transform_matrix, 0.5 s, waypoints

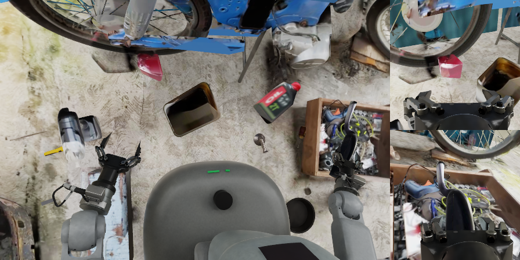R 258 -606 126, 65 -54 -53, -43 -84 34, 69. L 310 331 255, 79 -23 -56, -28 -96 0, 97. Camera 298 201 1021, 5 -13 -99, 0 -99 13
right matrix: 0.627 -0.427 0.651 0.258 -0.005 -0.839 -0.545 -0.606 0.779 0.339 -0.528 0.126; gripper: 0.069
left matrix: 0.540 -0.278 0.794 0.310 -0.155 -0.961 -0.231 0.331 0.827 0.002 -0.562 0.255; gripper: 0.097

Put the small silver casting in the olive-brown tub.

right matrix: 0.630 -0.427 0.649 0.239 -0.012 -0.841 -0.541 -0.590 0.776 0.333 -0.535 0.136; gripper: 0.071
